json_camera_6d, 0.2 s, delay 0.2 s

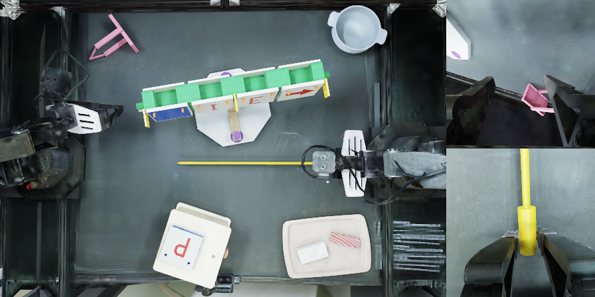R 279 38 823, -24 4 97, 1 -100 5, 16. L -277 -101 768, 43 -43 80, -90 -15 40, 62. Camera 862, -1 -4 -100
{"right": {"position": [0.279, 0.038, 0.823], "rotation": [-0.971, -0.021, -0.238, 0.010, -0.999, 0.047], "gripper": 0.016}, "left": {"position": [-0.277, -0.101, 0.768], "rotation": [0.058, 0.890, 0.452, -0.903, -0.146, 0.404], "gripper": 0.062}}

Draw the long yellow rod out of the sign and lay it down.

{"right": {"position": [0.285, 0.040, 0.838], "rotation": [-0.974, -0.013, -0.227, 0.003, -0.999, 0.044], "gripper": 0.000}, "left": {"position": [-0.277, -0.101, 0.768], "rotation": [0.058, 0.890, 0.453, -0.903, -0.147, 0.405], "gripper": 0.062}}
